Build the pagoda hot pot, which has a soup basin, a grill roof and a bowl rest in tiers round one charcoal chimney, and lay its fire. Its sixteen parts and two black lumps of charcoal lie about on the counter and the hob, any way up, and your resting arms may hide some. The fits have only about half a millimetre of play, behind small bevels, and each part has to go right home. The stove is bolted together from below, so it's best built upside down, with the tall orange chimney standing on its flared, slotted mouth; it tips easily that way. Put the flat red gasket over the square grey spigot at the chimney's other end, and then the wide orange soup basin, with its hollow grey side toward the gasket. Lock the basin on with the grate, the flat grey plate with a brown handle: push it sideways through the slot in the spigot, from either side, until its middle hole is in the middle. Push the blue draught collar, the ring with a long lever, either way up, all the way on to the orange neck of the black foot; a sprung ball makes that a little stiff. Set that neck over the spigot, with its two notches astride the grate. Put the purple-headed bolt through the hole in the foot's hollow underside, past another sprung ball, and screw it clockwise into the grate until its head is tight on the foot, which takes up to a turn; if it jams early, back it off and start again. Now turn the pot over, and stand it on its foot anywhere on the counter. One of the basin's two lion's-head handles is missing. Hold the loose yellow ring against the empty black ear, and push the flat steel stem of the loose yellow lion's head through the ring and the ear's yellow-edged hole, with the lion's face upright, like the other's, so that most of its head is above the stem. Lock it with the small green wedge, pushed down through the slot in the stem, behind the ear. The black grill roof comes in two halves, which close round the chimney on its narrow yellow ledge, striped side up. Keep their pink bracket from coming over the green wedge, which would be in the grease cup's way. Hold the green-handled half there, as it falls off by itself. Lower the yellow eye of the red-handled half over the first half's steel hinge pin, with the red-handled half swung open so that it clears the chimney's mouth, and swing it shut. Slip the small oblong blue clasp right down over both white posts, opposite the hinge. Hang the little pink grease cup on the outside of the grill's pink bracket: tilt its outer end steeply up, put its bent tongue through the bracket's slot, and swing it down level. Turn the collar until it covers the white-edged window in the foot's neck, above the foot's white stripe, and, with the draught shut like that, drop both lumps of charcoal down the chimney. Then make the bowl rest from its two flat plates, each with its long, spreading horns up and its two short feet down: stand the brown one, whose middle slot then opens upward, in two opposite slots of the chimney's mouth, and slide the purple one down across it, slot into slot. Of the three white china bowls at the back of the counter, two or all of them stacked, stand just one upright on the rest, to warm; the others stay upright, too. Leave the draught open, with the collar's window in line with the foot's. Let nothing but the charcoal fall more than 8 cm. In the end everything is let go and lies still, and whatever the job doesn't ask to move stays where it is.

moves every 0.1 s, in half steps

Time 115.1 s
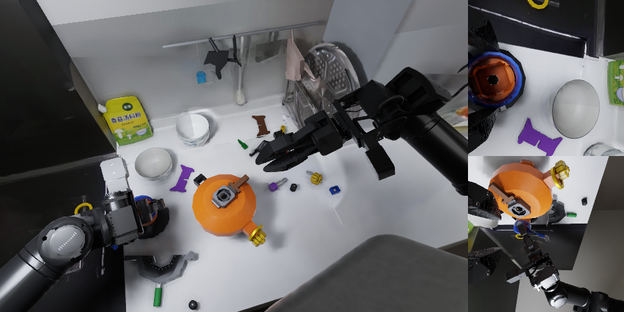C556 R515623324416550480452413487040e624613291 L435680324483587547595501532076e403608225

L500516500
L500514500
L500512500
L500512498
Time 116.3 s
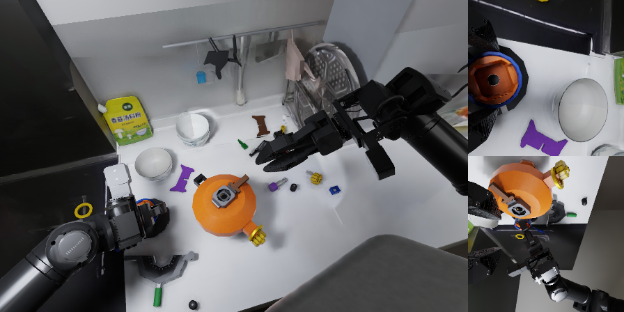C556 R515623324416550480452413487040e624613291 L435686324485587548595500531076e403609224

L499510498
L499512498
L499510498
L499510498
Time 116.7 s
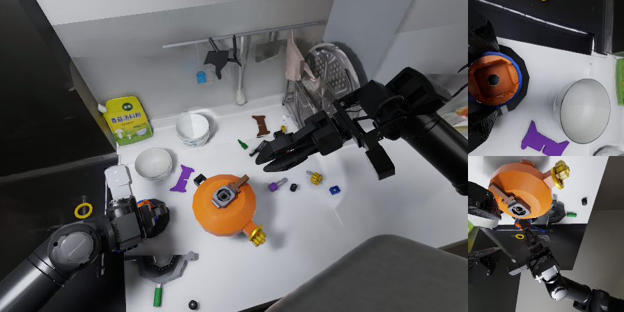C556 R515623324416550480452413487040e624613291 L435687324485587548595500531076e404610224

L499512498
L499510498
L500506498
L500504498
L499504498
L499504498
L499504498
L499504498
L500504498
L500504498
L499504498
L499504498
L499504498
L499504498
L499504498
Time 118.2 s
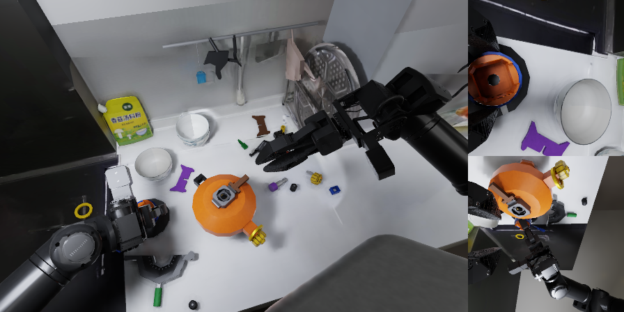C556 R515623324416550480452413487040e624613291 L435688325485587548595500531076e404610225

L499504498498500500518
L499504498498500500518
L500502498498500500516
L501496502500500500509
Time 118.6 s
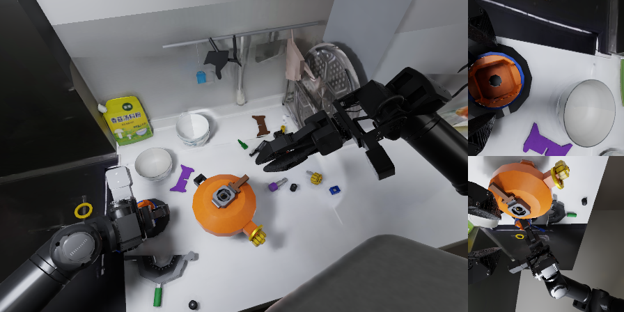C556 R515623324416550480452413487040e624613291 L435689324485587546595500531091e404610225

L500496502
L500496502
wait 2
L503488497
L504478491
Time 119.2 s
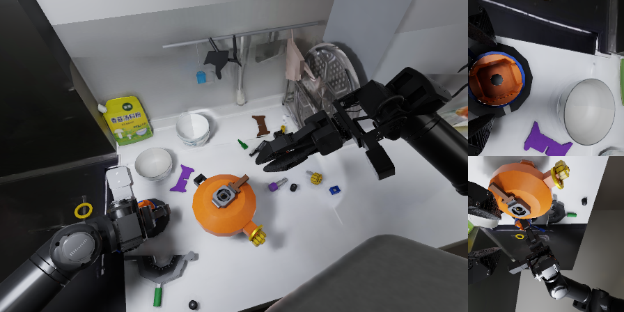C556 R515623324416550480452413487040e624613291 L436688323485587546595500531093e404610224

L503472488
L500480492
L502482492
L503478488
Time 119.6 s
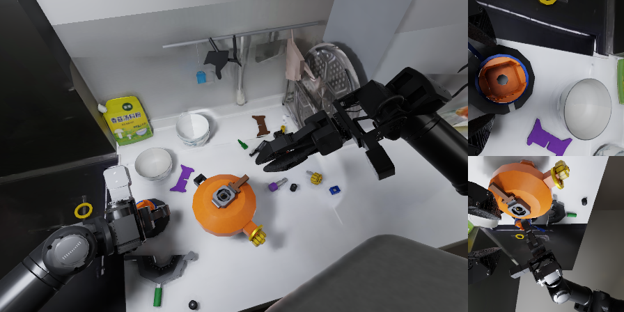C556 R515623324416550480452413487040e624613291 L436684321485587546595500531093e403608223

L503472488
L501472488
L501472488
L503472488
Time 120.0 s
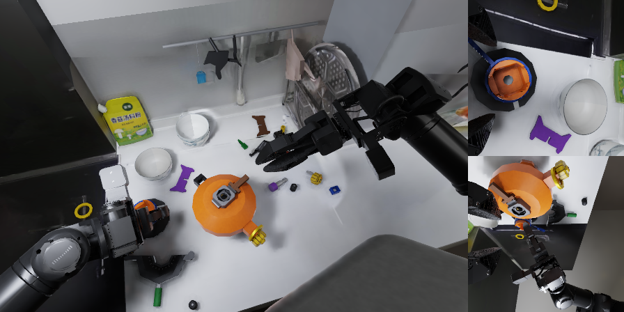C556 R515623324416550480452413487040e624613291 L437678318485587546595500531093e401606221

L501482494
L500492500
L498498500
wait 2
L500490502491486494500
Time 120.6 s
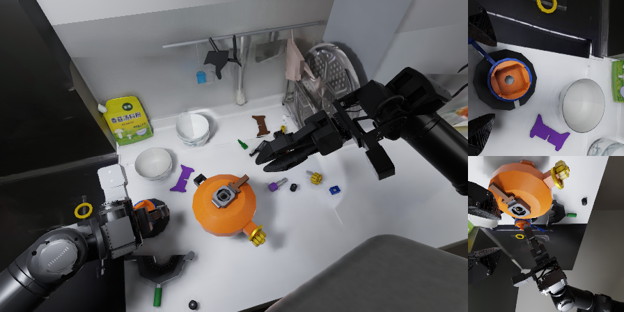C556 R515623324416550480452413487040e624613291 L437677317484588545595500533093e401605221

L499482504482474488500
L501472515486476489500
L501470515489480493500
L503470513489480493500
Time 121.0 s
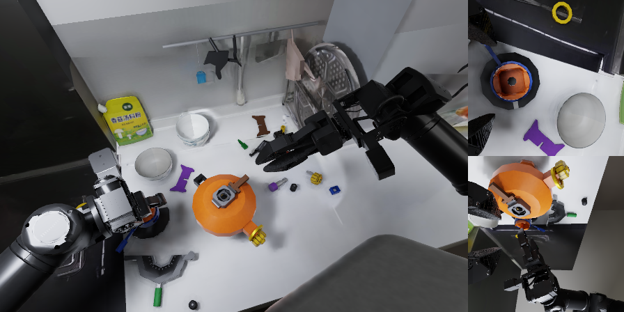C556 R515623324416550480452413487040e624613291 L437672318484594532588499548093e403606227

L504478511493486494500
L500488510493486496500e505484524
L498496508489480495500e507482530
L498498508486480497500
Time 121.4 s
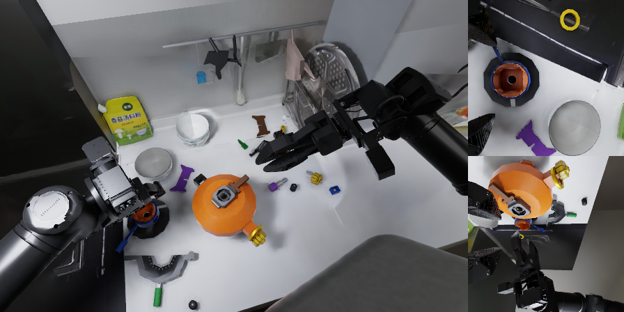C556 R515623324416550480452413487040e624613291 L437669320484596523581499559093e404604232

L499502504492490498500
L501502502
hold
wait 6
L497512503
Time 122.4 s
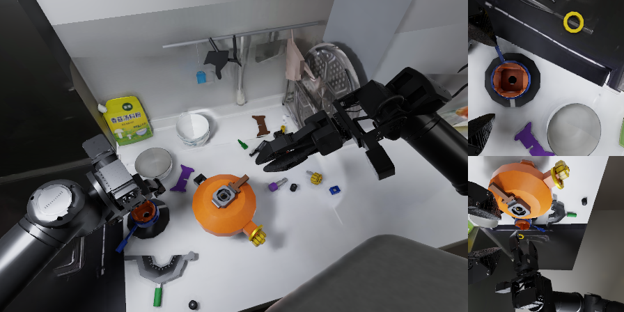C556 R515623324416550480452413487040e624613291 L437669320484597521579500561093e405604234

L497522505
L498526501
L500524500e499488504
L500520502e497482505
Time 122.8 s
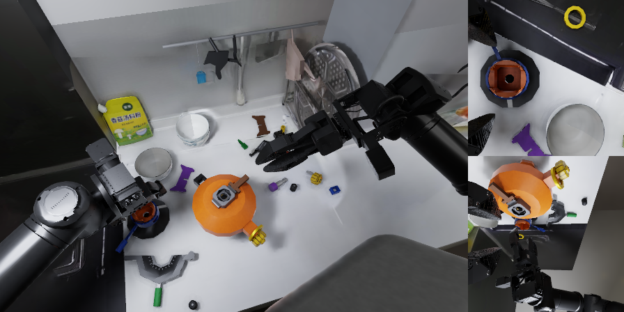C556 R515623324416550480452413487040e624613291 L437674321485597521579499561093e405604235

L493516503
L495516503
L498514501
L500514502
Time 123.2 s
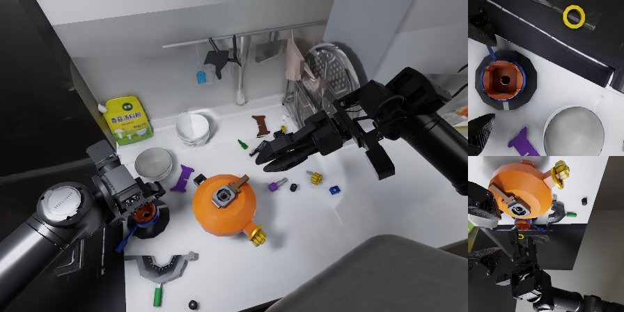C556 R515623324416550480452413487040e624613291 L436676322484596521579500562093e405603236

L500514500e499486506
L502514500e499484506
L496508501
L498508501
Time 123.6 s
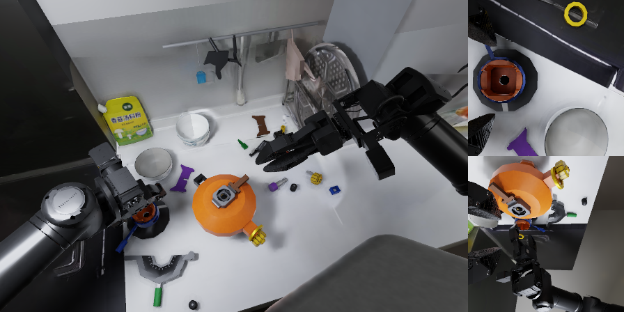C556 R515623324416550480452413487040e624613291 L436679322484597520579500562093e405602236

L500506502
L501508502
L500506500
L500508500e499486504
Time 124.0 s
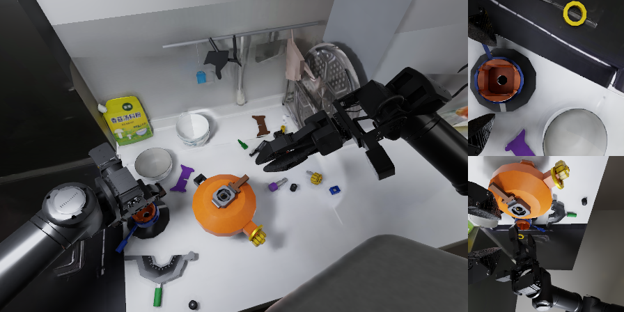C556 R515623324416550480452413487040e624613291 L436680323484597521579500562093e406601237

L502510500e499484506
L496506501
L498506501
L500508502
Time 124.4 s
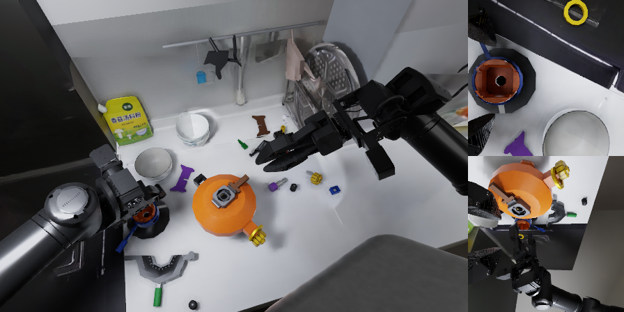C556 R515623324416550480452413487040e624613291 L435681323484597521579500562093e405600237

L501508502
L502508500
L502506499500500500460
L502504499500500500460
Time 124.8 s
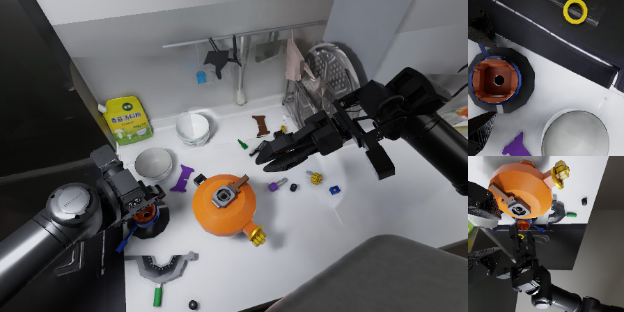C556 R515623324416550480452413487040e624613291 L435682323484596521579500562080e406600238

L502504499498500500460e499492504
L502502499498500500460e499492504
L500502498500500500460
L502502499500500500460
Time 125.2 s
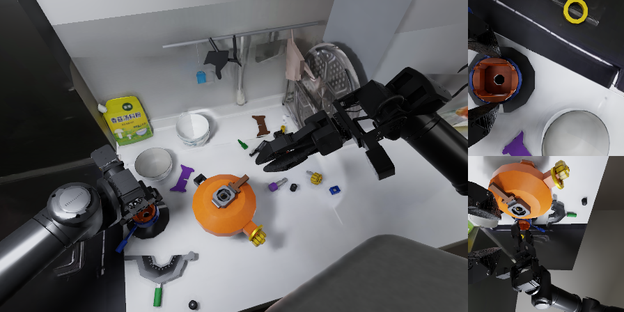C556 R515623324416550480452413487040e624613291 L435682323484596521579500562066e406599238

L502502499500500500460
hold
hold
hold
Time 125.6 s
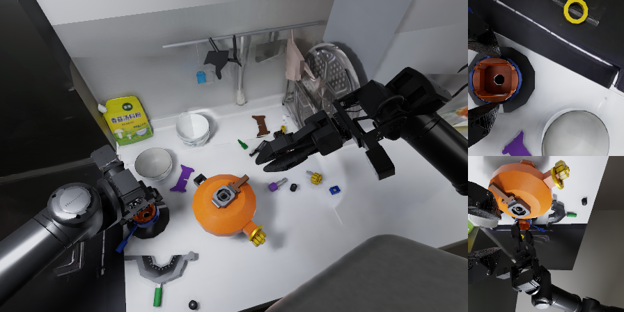C556 R515623324416550480452413487040e624613291 L435682323484596521578500562066e406599238

hold
L500490498
L500478498
L498468501
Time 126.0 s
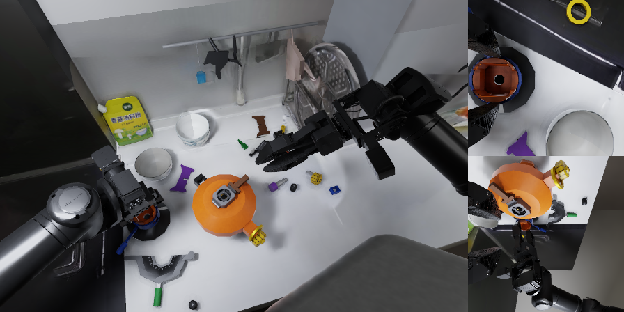C556 R515623324416550480452413487040e624613291 L436681322484597519579500562066e405599238

L496460509
L495466511
L496466509
L496462507e496474501
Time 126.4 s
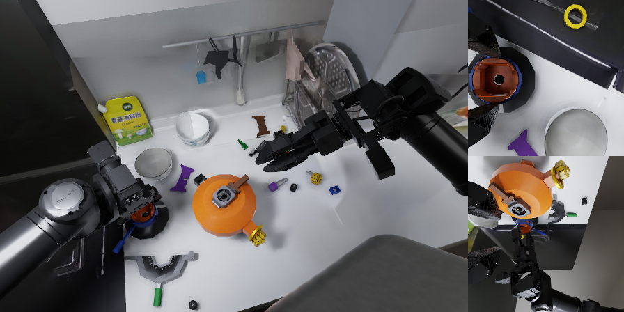C556 R515623324416550480452413487040e624613291 L436677322484597519579501562066e405597237

L496456509e496470501
L493458511
L494472507
L497482505
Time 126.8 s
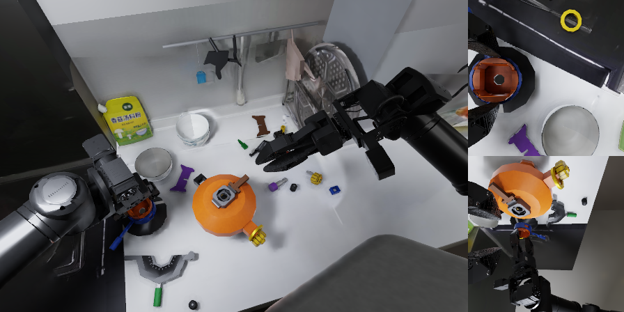C556 R515623324416550480452413487040e624613291 L436672322484597520579500562066e404593237

L497488505
L496488507
L498488508
L496488507
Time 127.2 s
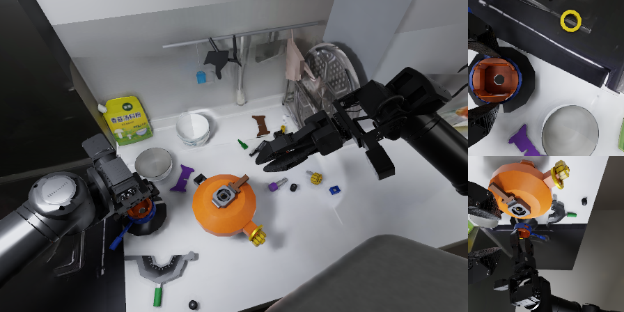C556 R515623324416550480452413487040e624613291 L435671322484597520579500562066e404593237

L497492505
L499494504
L500496502
hold
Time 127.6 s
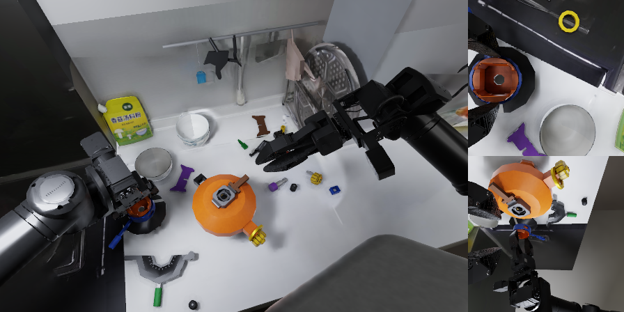C556 R515623324416550480452413487040e624613291 L435670323484597521579500562066e404593237

hold
hold
R498500501485506501489 L501496502514498495490
R495502503472514504489 L501490502527494488490
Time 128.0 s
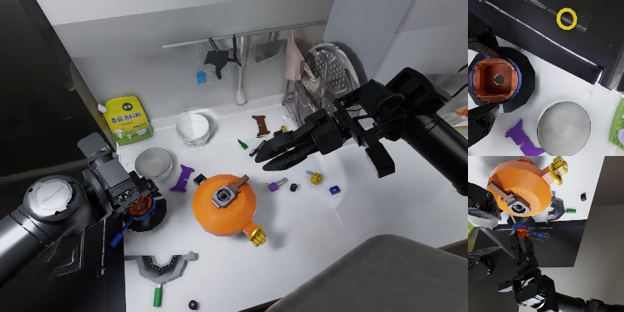C556 R515622325414548479452412495035e625613290 L435669324486595528578493562066e403593234

R491510504468516505492 L501484496532494487490
R485512503466516504500 L504478493532494487490
R480512506469512503500 L508474494528496486490
R480512506474510504500 L505476495525498489490
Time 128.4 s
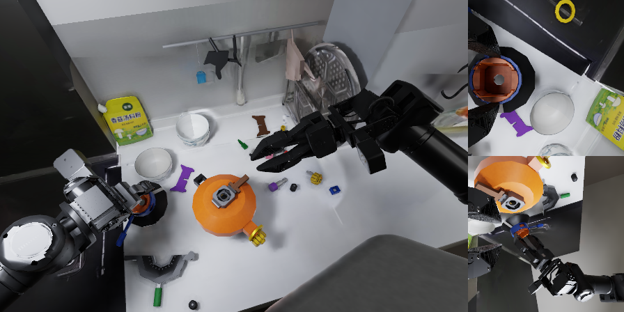C556 R512623327411540479456412519030e626615288 L436664324493587548574472561066e399592220

R482510508479510503500 L503478497521498490490
R480510508479508503500 L505478495519500490490
R475508509477506503500 L505476497521500490490
R473512510477508503500 L503474497521498490490
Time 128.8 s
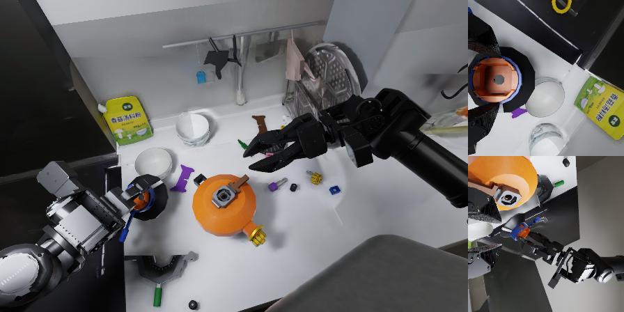C556 R507625329409535479460416536030e624617288 L437658324499579561571458556066e397591210

R484510507487504503500 L503486497512498495490
R485508505487504503500 L502486499512500495490
R477510509481506504500 L506478501516500492490
R473512510479506503500 L502478499518498492490
